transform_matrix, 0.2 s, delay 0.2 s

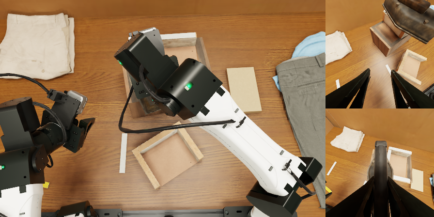R 335 51 337, 62 18 -76, 30 -95 2, 26. L 248 221 258, 61 -36 -70, -50 -87 1, 46. Camera 27 23 907, 35 0 -94, -2 -100 -1
right matrix: 0.725 0.299 0.621 0.335 0.238 -0.954 0.182 0.051 0.647 0.015 -0.763 0.337; gripper: 0.026
left matrix: 0.613 -0.499 0.613 0.248 -0.348 -0.867 -0.358 0.221 0.710 0.006 -0.705 0.258; gripper: 0.046

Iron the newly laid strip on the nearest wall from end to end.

right matrix: 0.755 0.283 0.592 0.330 0.248 -0.958 0.143 0.052 0.607 0.039 -0.793 0.288; gripper: 0.000
left matrix: 0.612 -0.499 0.613 0.249 -0.348 -0.867 -0.358 0.221 0.710 0.006 -0.704 0.259
